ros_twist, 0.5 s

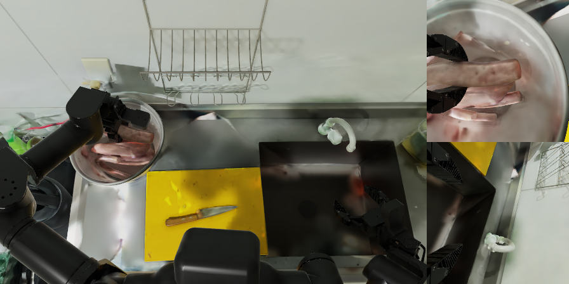R 277 -433 171, 77 32 -55, 39 -92 1, 105. L 505 319 141, 1 3 -100, -96 29 0, 46. Camera 70 20 1239, 34 -2 -94, -1 -100 2

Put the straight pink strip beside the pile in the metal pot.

right_twist: {linear: {x: 0.000, y: 0.000, z: 0.000}, angular: {x: 0.00, y: 0.00, z: 0.00}}
right_gripper: {position: 0.105}
left_twist: {linear: {x: 0.002, y: 0.001, z: -0.014}, angular: {x: 0.00, y: 0.00, z: 0.00}}
left_gripper: {position: 0.000}
